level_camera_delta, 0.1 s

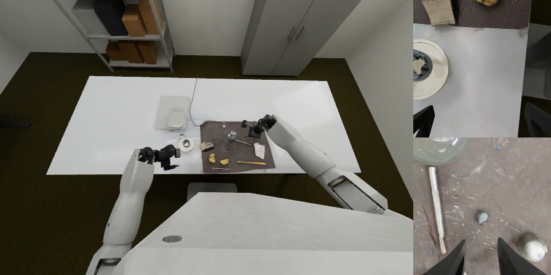R 305 835 338, -19 98 7, 36 0 93, 31. L -177 766 153, 51 85 9, 15 2 -99, 88. Base. Head 0 69. Camera 894, 0 94 35, 100 0 0

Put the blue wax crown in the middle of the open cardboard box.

R500501498500500500501 L492498498500500497501 B500500500
